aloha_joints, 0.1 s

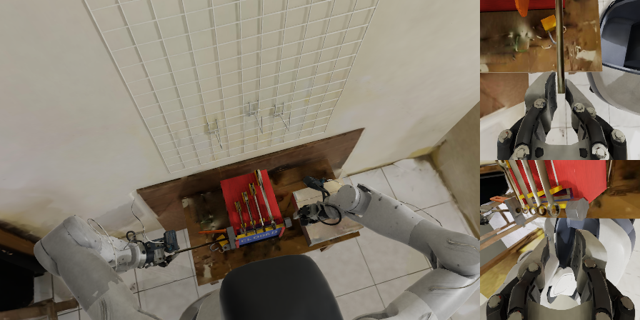R joints 7 -35 -41 -99 54 11 38, 381 -152 253, 2 60 -80, -5 -80 -60, 26. L joints -2 -46 86 -94 30 0 42, 275 279 171, 18 -68 -71, -97 -26 0, 9. Camera 54 43 1481, 41 1 -91, 0 -100 -1
[-0.027, -0.811, 1.508, -1.643, 0.527, 0.004, 0.735, 0.07, 0.131, -0.604, -0.717, -1.722, 0.942, 0.192, 0.660, 0.21]

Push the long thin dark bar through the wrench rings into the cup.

[-0.042, -0.823, 1.504, -1.664, 0.516, 0.003, 0.715, 0.02, 0.131, -0.604, -0.717, -1.722, 0.942, 0.192, 0.660, 0.20]
